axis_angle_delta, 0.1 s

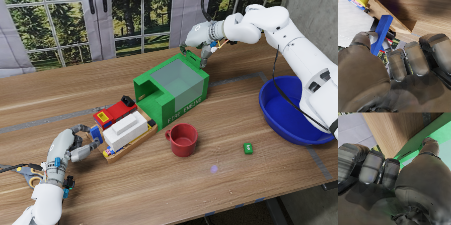R 760 -247 155, 21 -23 -95, -90 -42 -10, 66, tips -65 -125 235, -64 -208 236, -23 -143 136, -2 -144 133, 17 -151 126. L 589 142 77, 31 -73 -61, 92 40 -1, 8, tips -73 154 215, -73 170 216, -45 148 126, -24 150 123, -4 157 116. Camera 39 67 852, 59 -17 -79, -28 -96 0

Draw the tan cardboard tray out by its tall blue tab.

right position: 0.2 -0.7 0.1; rotation: -0.69 -0.17 -0.71 0.6; gripper: 2.2; thumb: 0.0 0.0 0.0; index: 0.0 0.0 0.0
left position: 0.1 0.6 0.1; rotation: 0.22 -0.24 0.95 0.5; gripper: 0.0; thumb: 0.0 0.0 0.0; index: 0.0 0.0 0.0; ring: 0.0 0.0 0.0
